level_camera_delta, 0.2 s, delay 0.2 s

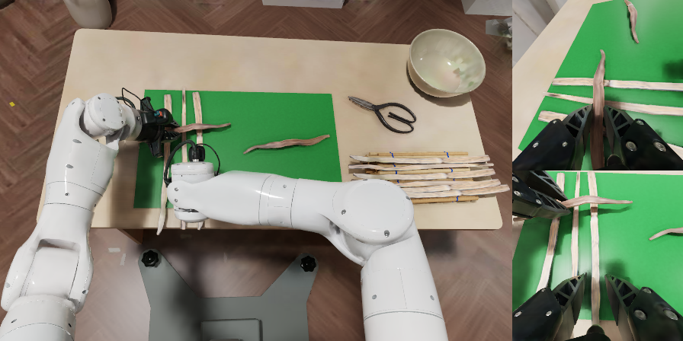R -68 864 305, -3 91 42, 100 0 7, 30. L -142 858 434, 52 79 32, 27 21 -94, 15. Camera 890, 8 93 36, 100 -8 0

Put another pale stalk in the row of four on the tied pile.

R499509499500500500470 L500500500500500500485
